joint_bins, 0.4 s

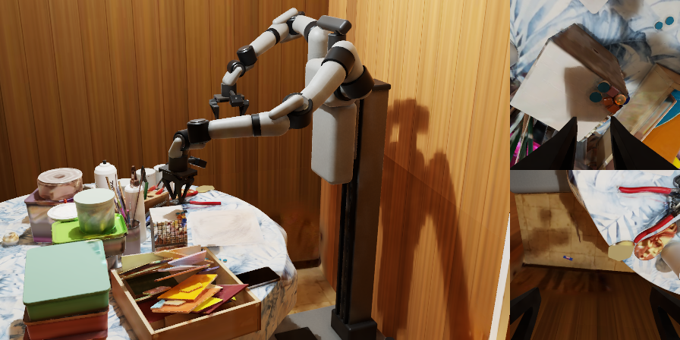R joints -87 94 -89 -136 4 32 -68, 284 -266 314, 0 0 -100, 100 1 0, 89. L joints -54 21 -39 -57 -43 -39 -79, 571 156 205, 5 -1 -100, -58 81 -4, 28. Camera 876 1781 889, -30 -89 -34, -95 32 0

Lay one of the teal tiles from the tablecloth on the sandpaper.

128 128 128 128 128 128 128 253 129 142 119 111 136 129 130 79
